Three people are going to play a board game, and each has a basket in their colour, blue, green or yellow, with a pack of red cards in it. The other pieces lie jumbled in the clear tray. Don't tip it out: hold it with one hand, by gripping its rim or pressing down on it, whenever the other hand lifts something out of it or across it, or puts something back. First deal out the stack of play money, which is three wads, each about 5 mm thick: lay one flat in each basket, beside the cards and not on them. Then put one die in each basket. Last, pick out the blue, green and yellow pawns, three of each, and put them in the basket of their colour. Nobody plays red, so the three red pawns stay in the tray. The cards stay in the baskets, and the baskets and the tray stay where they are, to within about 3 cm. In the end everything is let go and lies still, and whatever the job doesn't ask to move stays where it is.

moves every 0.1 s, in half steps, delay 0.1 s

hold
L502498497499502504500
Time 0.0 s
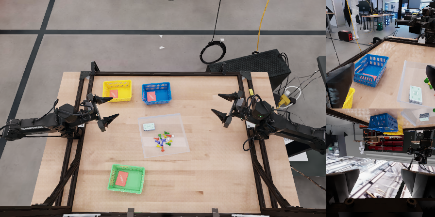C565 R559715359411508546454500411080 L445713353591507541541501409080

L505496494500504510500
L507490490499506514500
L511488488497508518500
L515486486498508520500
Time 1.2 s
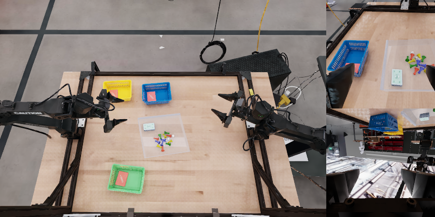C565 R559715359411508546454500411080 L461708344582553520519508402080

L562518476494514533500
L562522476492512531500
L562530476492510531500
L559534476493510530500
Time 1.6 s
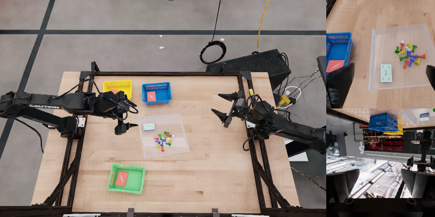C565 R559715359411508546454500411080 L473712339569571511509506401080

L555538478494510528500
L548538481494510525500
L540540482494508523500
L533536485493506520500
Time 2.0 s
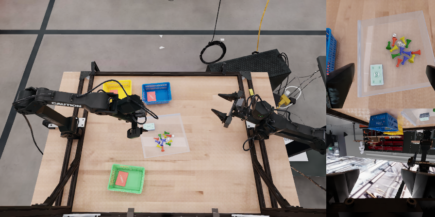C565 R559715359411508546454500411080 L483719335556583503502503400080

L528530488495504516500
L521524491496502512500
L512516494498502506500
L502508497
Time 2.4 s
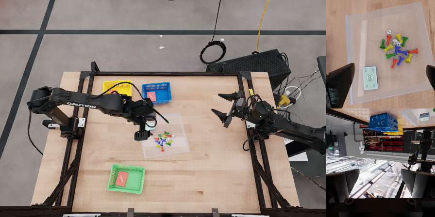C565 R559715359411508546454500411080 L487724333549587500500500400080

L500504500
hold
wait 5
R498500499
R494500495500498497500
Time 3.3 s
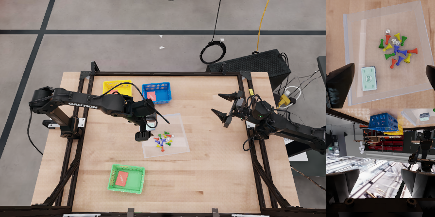C565 R559715359411508545454500411080 L487724332549587500499500400080

R488498489496494495500
R483496485495490494500
R478498479494488491500
R472500474495486489500
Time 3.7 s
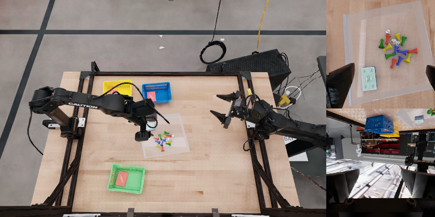C565 R556715356409514539460499408080 L487724332549587500499500400080

R464500471495484486500
R459500468493482485500
R452504460493480485500
R447512457493480483500
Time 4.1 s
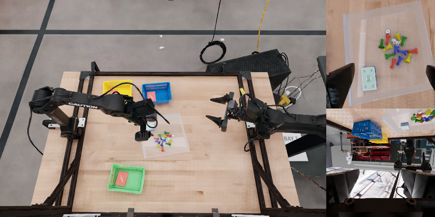C565 R548715349407525528471499404080 L487724332549587500499500400080

R442516453494480481500
R440522449495478479500
R439528444495478479500
R439534441495478479500
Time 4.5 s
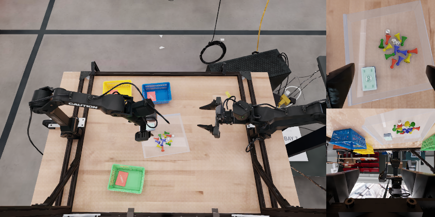C565 R537720339409540513486499401080 L487724332549587500499500400080

R440542437497478480500
R445546436497480480500
R451550435497482483500
R455554436497482483500
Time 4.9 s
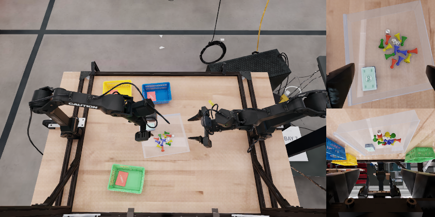C565 R526729327415552499499497400080 L487724332549587500499500400080

R462554440499484484500
R469552443501486486500
R476546451499488487500
R484540461500490490500
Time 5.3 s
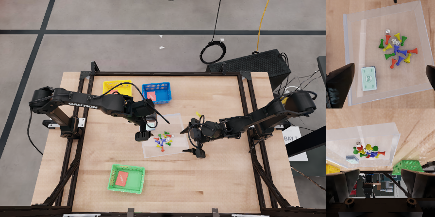C565 R519739316421560491509497400080 L487724332549587500499500400080

R487530473500494493500
R493520483
R497508493
hold
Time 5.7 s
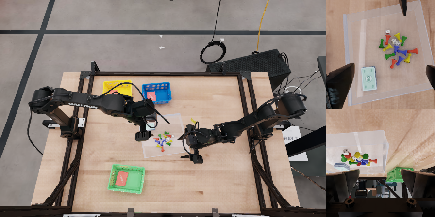C565 R518744312423563488512496401080 L487724332549587500499500400080

hold
hold
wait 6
R501504496500498500460 L496510505500498507474
R499506494500500500460 L493520510499498512474
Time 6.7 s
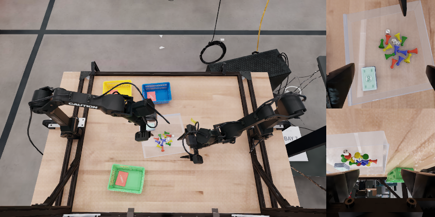C565 R518744312423563488512496401068 L487725333548588500499500400070

R499508492500500500460 L492526511499496514484
R500510490500500500475 L492526511500496517500
R498510489500500500487 L493526513499496519500
R498510489 L492524514500496517500
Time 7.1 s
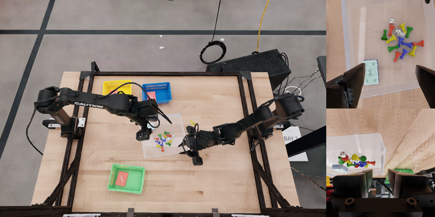C565 R518746310423563488512496401024 L485730335537593500502500400055

R499510492 L493526513499496514500
R497508493 L492526511499496514500
R498512496 L492526511500496517500
R500518497 L493522513499496519500
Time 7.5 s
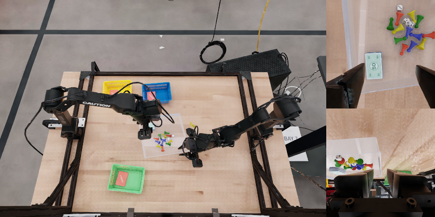C565 R518748308423563488512496401024 L483735337527596501504500400055

R500514500 L495516506499498512500
R500510500 L495514506499498509500
R500510500 L494516508500498510500
R500510500 L494518508500498510500
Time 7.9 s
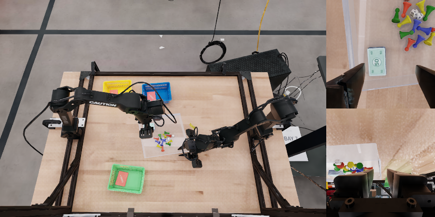C565 R518751308423563488512496401024 L482738339519598501506500400055

R500512500 L494516508500498507500
R500508500 L495512506500498507500
R500504500500500500484 L496510505500498507500
R500500500500500500484 L496512505499498509500
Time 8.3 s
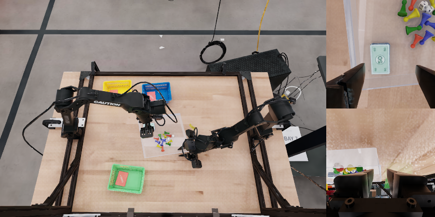C565 R518752308423563488512496401017 L481741340513599500507499400055

R500500500500500500491 L498512506499498509500
L498510506500498510500
L496508505500498507500
R500500500500500500493 L495508504
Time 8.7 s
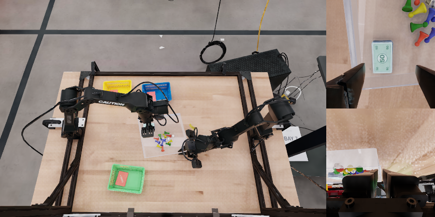C565 R518752308423563488512496401006 L481743341507600500508499400055

R500500500500500500493 L498508503499500504500
L498510503501498506500
L498508503501498506500
L496508505
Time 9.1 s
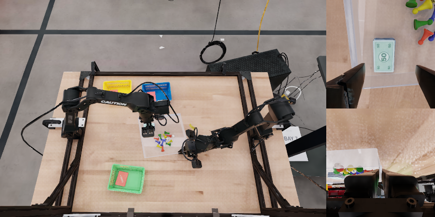C565 R518752308423563488512496401003 L480745342504600500509500400055

L498508506499498504500
L496508505499498504500
L496508505501498506500
L498508503501500506500
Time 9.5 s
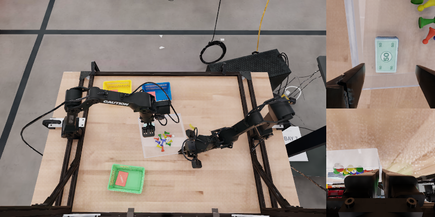C565 R518752308423563488512496401003 L480746342502600500510500400055

L498506503
hold
hold
hold
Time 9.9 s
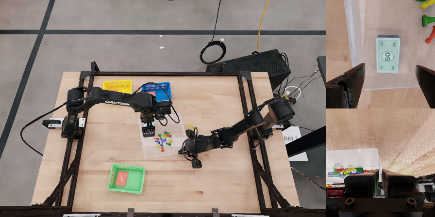C565 R518752308423563488512497401003 L480747343500600500510500401055

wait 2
L502512501500500500491
L501524498500502500491
L500530500500502500495
L500530500
L502528501
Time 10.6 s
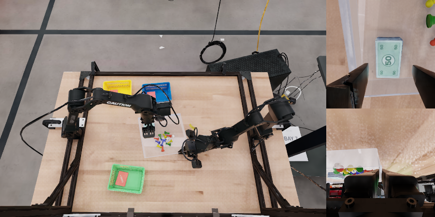C565 R518752308423563488512497401002 L480752343500600500510500400047

L500520500
L500512500
L500510500
L500510500
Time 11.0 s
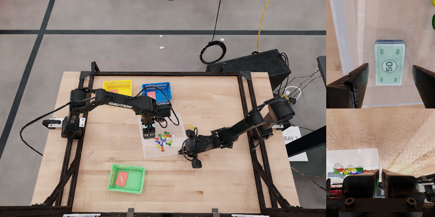C565 R518752308423563488512497401002 L480755343500600500510500400047

L500508500
L500502500500500500480
L497502500499500502480
L500500500500500500488
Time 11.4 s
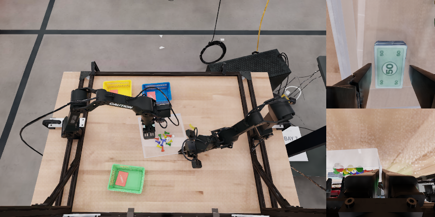C565 R518752308423563488512497401002 L480756343500600500510500400033

L501500498500500500494
L500500500500500500494
L500500500500500500494
L500488500500500500504
L499478502
L500472500500516500500
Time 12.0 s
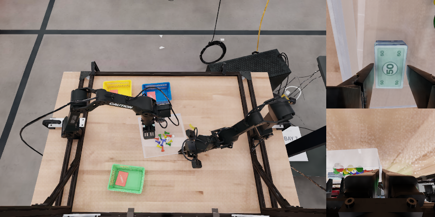C565 R518752308423563488512497401002 L480754343499600500509500400033

L500474500500532500500
L500472500500538500500
L500470500501534498500
L500476500501524498500
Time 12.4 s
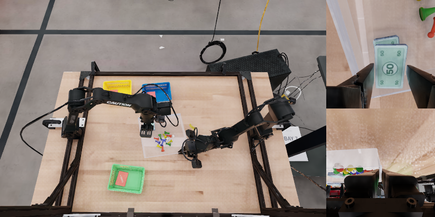C565 R518752308423563488512497401002 L480748343500600500487500401033

L502488501500512500500
hold
hold
hold
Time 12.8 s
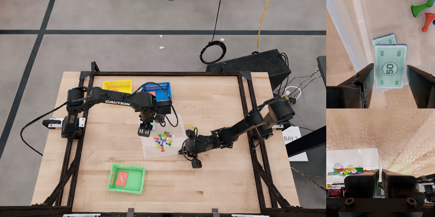C565 R518752308423563488512497401002 L480747343500600500481500402033

hold
L501500488500506500500
L503496458500526500500
L502492415500550500500
L496486379501574498500
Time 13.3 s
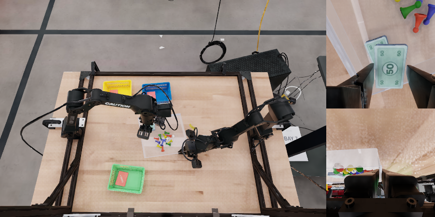C565 R518752308423563488512497401002 L480746335500600500466500406033

L488484353501590498500
L473482340503600500500
L456480335503604500500
L443480340500602500500
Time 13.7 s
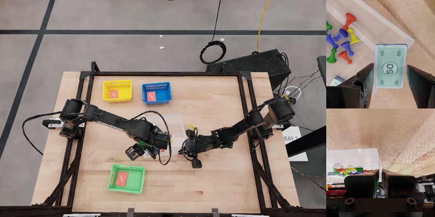C565 R518752308423563488512497401002 L475743304500600500415500448033

L434484356500596500500
L434486383500582500500
L445488413501564498500
L465492450501538498500
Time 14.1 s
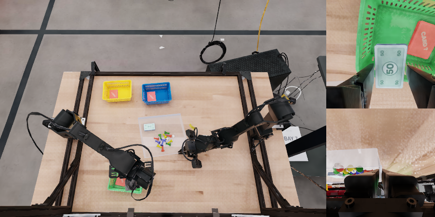C565 R518752308423563488512497401002 L463740280500600500400500504033

L484496481500516500500
hold
hold
hold
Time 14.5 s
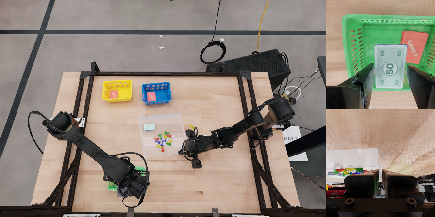C565 R518752308423563488512497401002 L461740278499600500401499510033

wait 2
L503512500
L505522496
L507530497500502500500
L504530498
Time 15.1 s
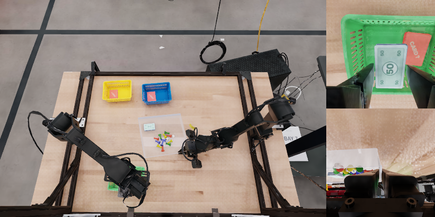C565 R518752308423563488512497401002 L462743278500600500401500511033

L504530498
L504522498500502500500
L503522500
L500526500
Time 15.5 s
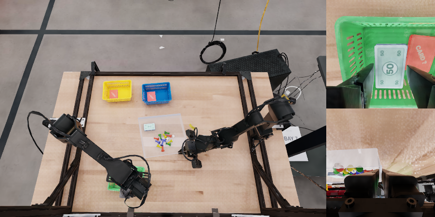C565 R518752308423563488512497401002 L463748277500600500401500512033

L499532502
L500532500
L500532500
L500524500
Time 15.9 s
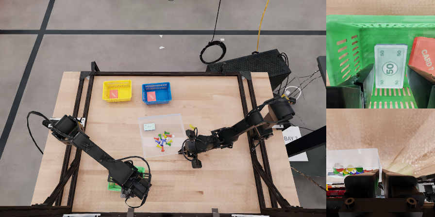C565 R518752308423563488512497401002 L463754277500600500401500512033

L502518501
L502516501
L500510500500500500514
L497504500502500501508
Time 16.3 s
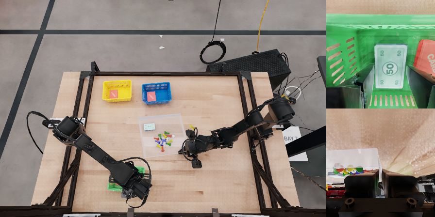C565 R518752308423563488512497401002 L463757277500600500401500512036

L500500500500500500505
hold
hold
hold
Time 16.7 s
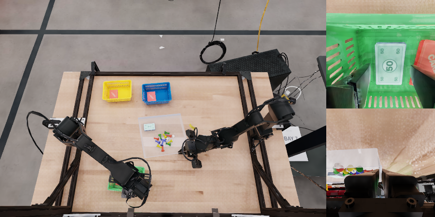C565 R518752308423563488512497401002 L463757277500600500401500512042

L500488500
L502476501
L500470500
L500470500
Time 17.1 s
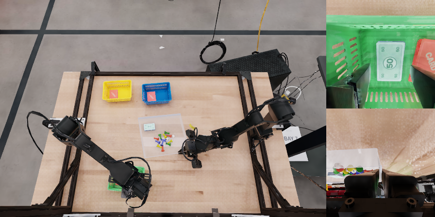C565 R518752308423563488512497401002 L463753277500600500401500512042

L500470500500492500500
L500470500500482500500
L500474500500480500500
L500474500500480500500
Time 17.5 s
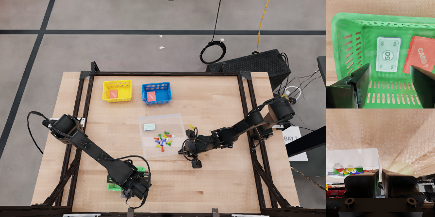C565 R518752308423563488512497401002 L463748277500600500400500503042

L501470498500480500500
L500472500500482500500
L500472500498482499500
L500474500497480500500
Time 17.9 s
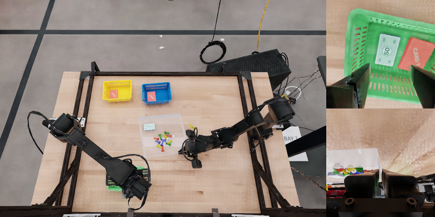C565 R518752308423563488512497401002 L463742277500600500400500491042

L501474498500482500500
L500484500500488500500
L498496499
hold
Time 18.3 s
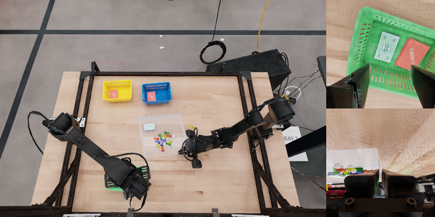C565 R518752308423563488512497401002 L463739277500600500402500482042

hold
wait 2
L507500510500494500500
L525506533500476500500
L546512570500450500500
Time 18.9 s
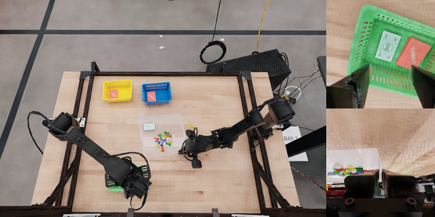C565 R518752308423563488512497401002 L464739280500600500403500477042

L560518605499426502500
L564520633499412502500
L559522651499402502500
L548524663500396500500
